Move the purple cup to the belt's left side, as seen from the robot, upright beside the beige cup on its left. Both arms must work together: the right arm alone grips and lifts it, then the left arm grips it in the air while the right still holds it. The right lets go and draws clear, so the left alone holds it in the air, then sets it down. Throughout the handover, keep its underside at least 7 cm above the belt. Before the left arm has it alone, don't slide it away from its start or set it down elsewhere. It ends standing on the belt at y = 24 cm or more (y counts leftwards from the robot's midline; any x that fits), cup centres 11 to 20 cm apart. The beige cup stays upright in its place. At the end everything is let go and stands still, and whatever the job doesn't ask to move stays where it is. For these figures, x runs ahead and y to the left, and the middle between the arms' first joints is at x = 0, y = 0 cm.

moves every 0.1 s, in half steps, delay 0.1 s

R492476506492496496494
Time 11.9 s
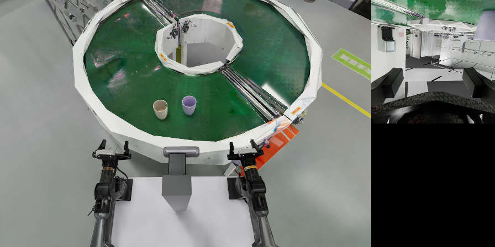C561 R574711348491517598401508489085 L427706345500512599401485502085

R487454513482494495494
R470416534471486489490
R459376554471480487493
R444370583469476486491
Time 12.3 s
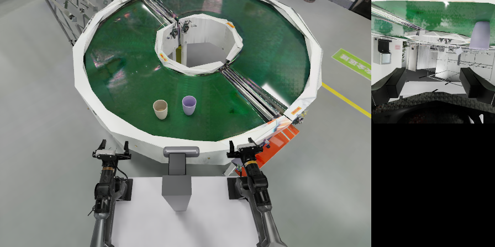C561 R571708350488533594402509484075 L427706345500512599401485502085

R435382601467472486494
R426406616467470488490
R420424624469468490493
R416448626474468491490
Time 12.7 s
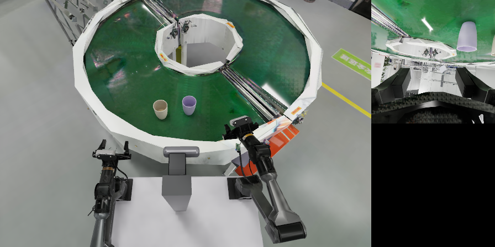C561 R561694366478555581406511467063 L427706345500512599401485502085

R414464626476468493493
R410486623478468495490
R408494617482468497494
R407508607484468499491
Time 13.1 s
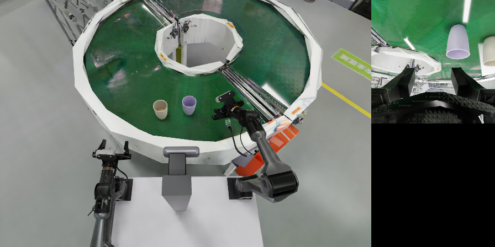C561 R549697388470572563413507451050 L427706345500512599401485502085

R407514599486468501493
R408522587488470503490
R412522577492472504493
R427510554498478506500
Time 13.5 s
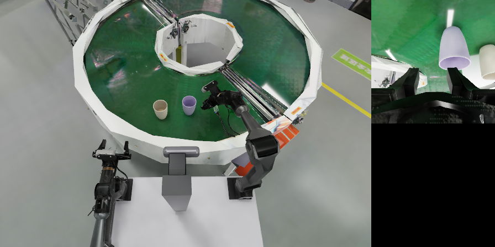C561 R536712406464581547422501438038 L427706345500512599401485502085

R438494537502484506500
R457460516508488508500
R472432505512492509500
R482416501514494509500
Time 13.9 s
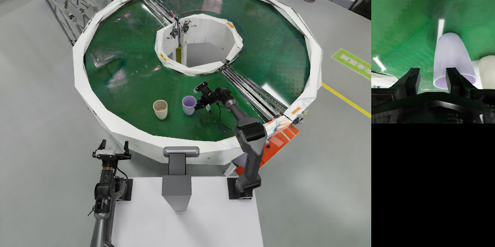C561 R528725412462585538426497433036 L427706345500512599401485502085

R484410499516496509500
R486412499514496509500
R486414497514496509500
R488422495512496507500
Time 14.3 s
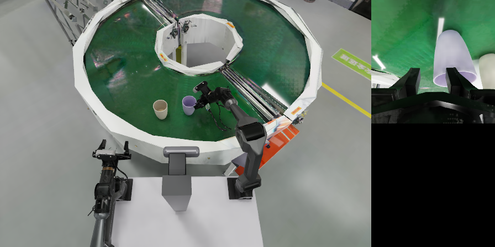C561 R527722413461583539427498432036 L427706345500512599401485502085

R492442492508496506500
R494468492
R498490496
hold
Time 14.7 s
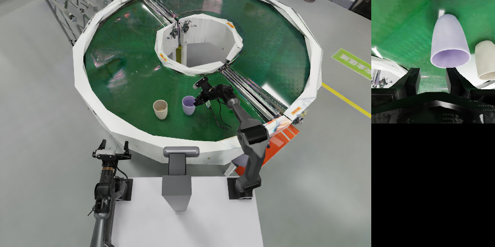C561 R526714412458580542428499431036 L427707345500512599401485502085

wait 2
R493516512
R483532525
R476550537502502502500 L497490522494498502500
R472560545 L492480542488498503500
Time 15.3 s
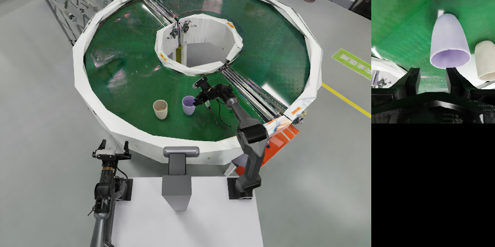C561 R525716414458581542428498430036 L427707345500513599401485502085

R472558545504504502500 L514454573492508504500
R472550541506504500500 L535416594504520506500
R478536533506502500500 L569396607512536503500
R483526529 L577398598518538501500
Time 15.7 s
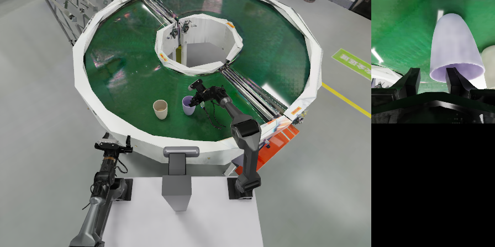C561 R520726419458581542428498431036 L429706356505524597402483509085

R493514520 L572420574514538495500
R497504514504502502486 L585432566510548492500
R499498510504502502486 L607436567505558490500
R499496510504502500471 L623444562501566488500
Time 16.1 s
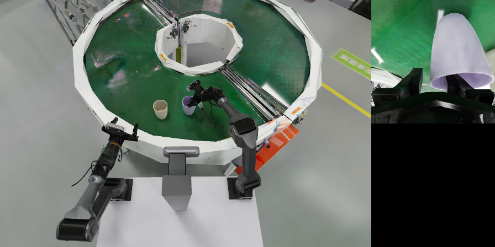C561 R518729421458580542428498431026 L441698368525522594406482529085

R501496510504502500477 L623448554499564490500
R501498510504502500492 L614458540495562488500
R502500506504502500495 L608464533493558488500
R500478504502502500495 L601470523492556490500
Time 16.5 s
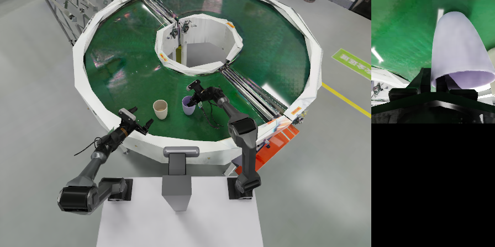C561 R518729421457580542428498431005 L461696376559526576423488563085

R500458504502502500495 L597474517490554493500
R493422488502492500495 L591478511488552495500
R486396469500480498495 L586480508488548497500
R469380433500464498495 L577480510492536496500
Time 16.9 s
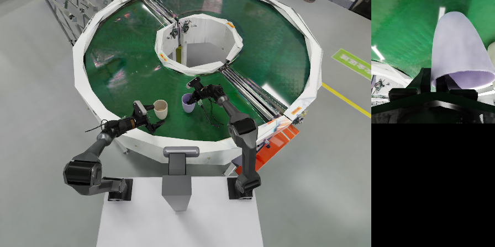C561 R517723422457579543428499430005 L477699377581533548450497587085

R457374406500452498495 L569478515498524496500
R444398383500448496495 L543470518504508494500
R435422369498448498495 L521460519508498492500
R440450383496458500495 L507452520510492492500
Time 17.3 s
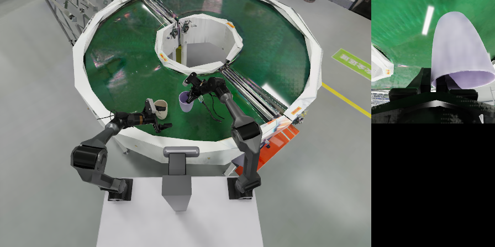C561 R511704410449579534446501416005 L487703376588538529467504594085

R449470398494470500495 L503450520510490492500
R471490435492484500495 L503448518510490492500
R488502463492492500495 L501450518510488492500
R499506480494496500495 L499456518510490492500
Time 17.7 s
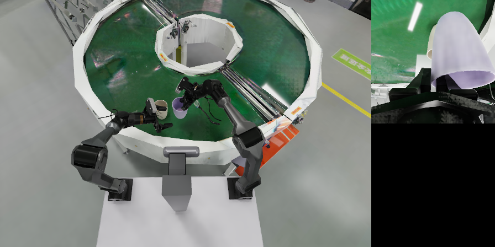C561 R502698398445579526460502408005 L487702377588537529468504595085

R501506484494498500495 L497466514508490494500
R499504486494498500495 L497480510506494498500
R499502488494498502495 L498492506
R499502490494498502495 L498498504
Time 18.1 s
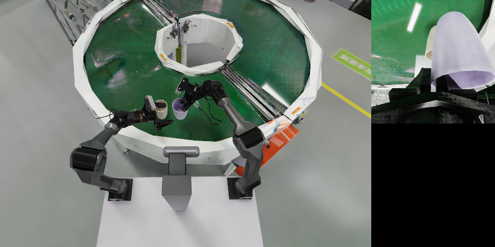C561 R503698397445579525460502408005 L487697378588533533464501593085

R500502492
R502502496
hold
hold
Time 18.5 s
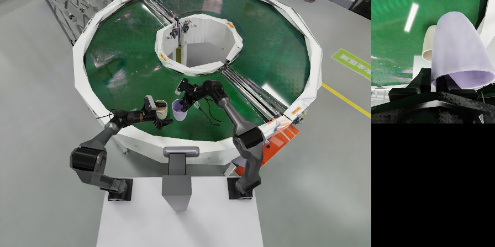C561 R502699395444580523461499408005 L487697379588533534464501593085

hold
hold
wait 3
L514506507502498500500
L527510517504498502500
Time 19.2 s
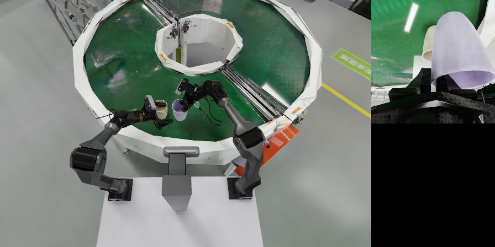C561 R502699395444580523461499408005 L487697379588533534464501593085

L543516526506498502500
L554524531
L556526531
L553524527
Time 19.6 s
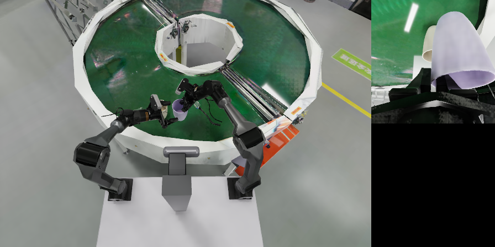C561 R502699395444580523461499408005 L494699383588533536463498593085

L541516520
L533512512
L520506505
L512502499
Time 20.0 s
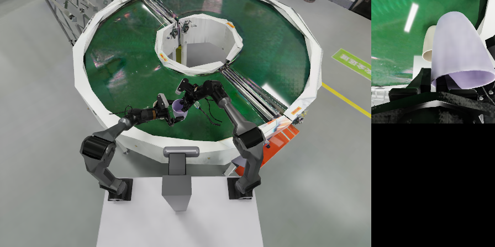C561 R502699395444580523461499408005 L500702386587533536462499592085

L508500498504502502476
L506498496504502502476
L502498498502502502486
R498500496 L500498500502502502486
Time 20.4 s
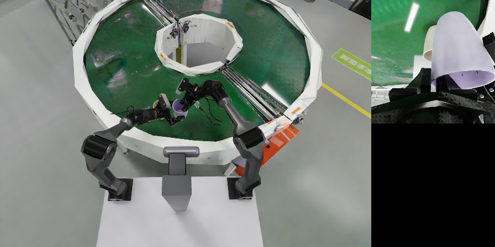C561 R503699396444579523461500408005 L502703386587533536462499593076

R498500496 L500498500502502502486
R498500496
R498502498
R498502498
R496502498
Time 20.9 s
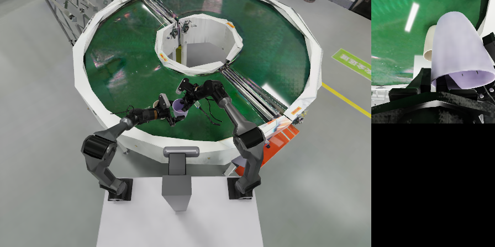C561 R503698396444579524461500408005 L502702386587533536462498593076

R496502498
hold
hold
R500502500500498498525
R500502498500498498525
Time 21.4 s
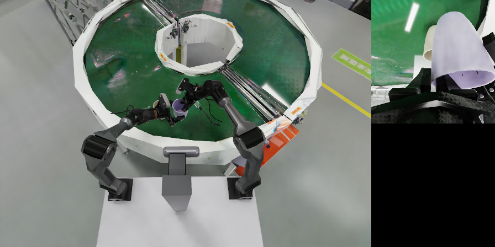C561 R503698396444579523461499408009 L502702386587534536463498593076

R508492498502502500518
R514482497504506502500
R536466492504514506500
R553454487506522510500
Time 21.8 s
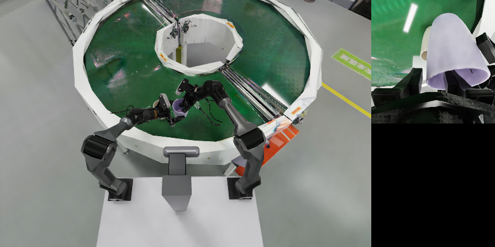C561 R503697393444580522461499408030 L502702386587534536464496593076

R579446484511534515500 L482494505498490496490
R595442483513544519500 L462486510498482496490
R601446483513548521500 L429476520498468496490
R601454485513546521500 L401464529498458496490
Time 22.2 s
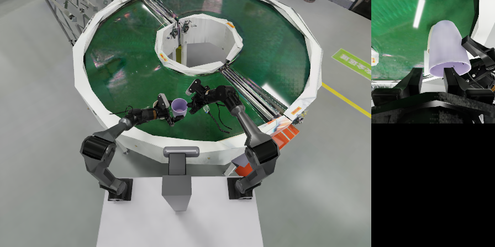C561 R515688387443575534447499415030 L499702387586534539459496591076

R588470492511536517500 L376462536498448494490
R574482498509528512500 L360466541496442494490
R545494510504518506500 L350476544496438494490
R525502519502512504500 L346482544496436494490
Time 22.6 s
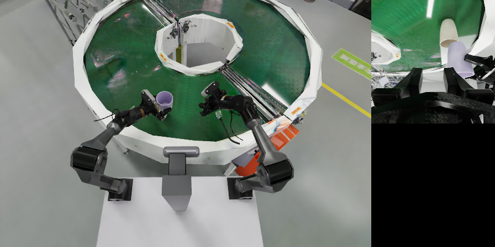C561 R528682382444568548434498425030 L479695394572532562436496577076

R511506523502508502500 L346492542496436494490
R509510524502508500500 L346496542494438494490
R507510524502506500500 L352522539494438496490
R507510524502506500500 L356542537496440496490
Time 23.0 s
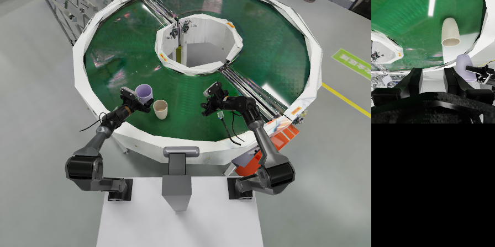C561 R529681382444567549433497426030 L454693402546531583413500549076

R507510520 L397572527498446498490
R505510516 L439576515496460500490
R502508510 L462598510496462500490
R502504504 L482574505500474502490
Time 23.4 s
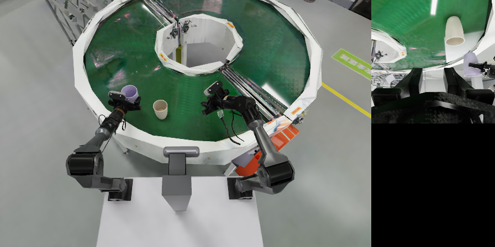C561 R530682384445566551431498428030 L437703406519534592402504519076

L492588504504484504490
L502598504510492505490
L510594505512500505490
L512580503514504505490
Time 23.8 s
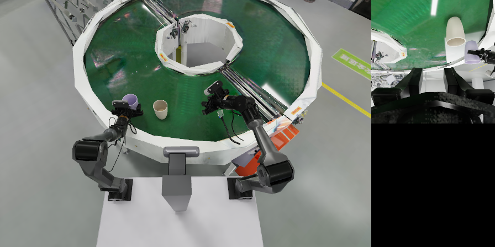C561 R530682385445567551431498428030 L434722406508539592400505506076

L512544505514508505490
L516522505516510505490
L516506503514510503490
L518504501512510503490
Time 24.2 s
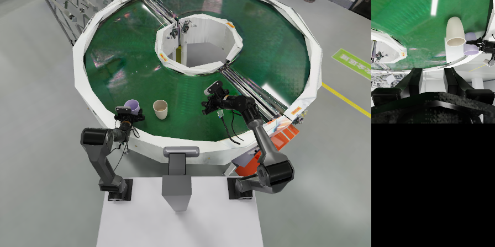C561 R530682385445567551431498428030 L433733406506537593400505505076

L518504497508510504490
L518502497506510504490
L518502495504510504490
L518502495504510504490
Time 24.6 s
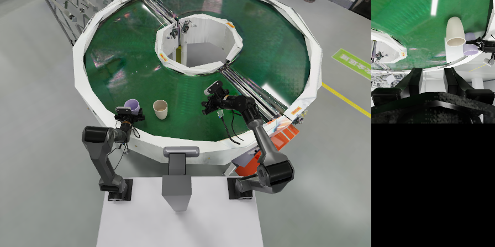C561 R530682385445567551431498428030 L433733407506534594400505505076

L518502495504510504490
L518502495504510504490
L516502495502508504490
L514502495500508502490
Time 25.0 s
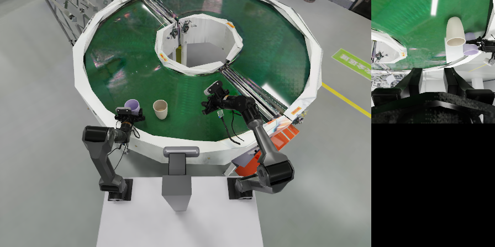C561 R530682385445567551431498428030 L433733407506533594400503505076

L512502495500506502490
L512502497
L508502498
L508500498
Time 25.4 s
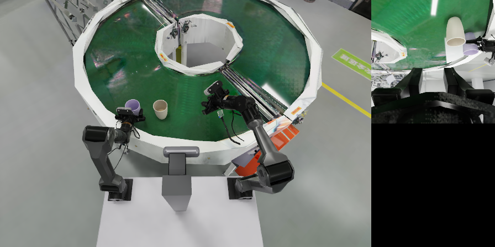C561 R530682385445567551431498428030 L434733407508532594400502507076

L506500498
L504502498
L504502498
hold
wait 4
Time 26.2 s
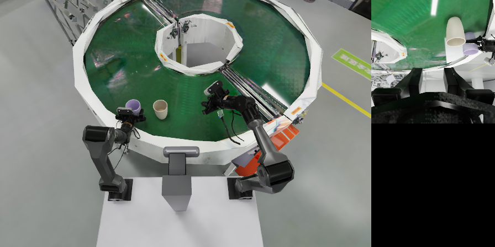C561 R530682385445567551431498428030 L435733406508532594400502508076

L500502498498500498514
L500500498500500498510
L499494488500500500508
L493480482
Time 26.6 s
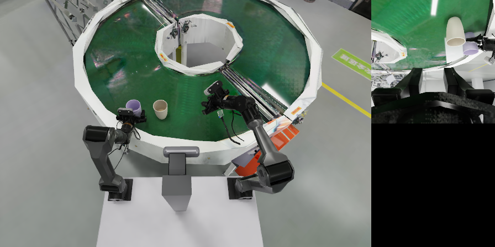C561 R530682385445567551431498428030 L436734405510534593400503510084

L490460464
L490440450506498500500
L487418435506496500500
L486406427506496500500
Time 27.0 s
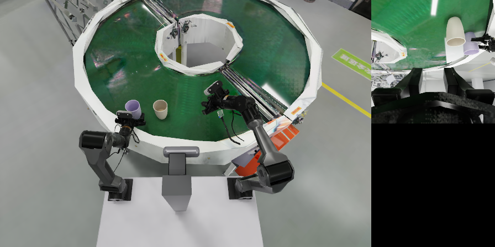C561 R530682385445567551431498428030 L436730398511535593401502510084

L487410435506496500500
L485422449
L487452473
L488476491
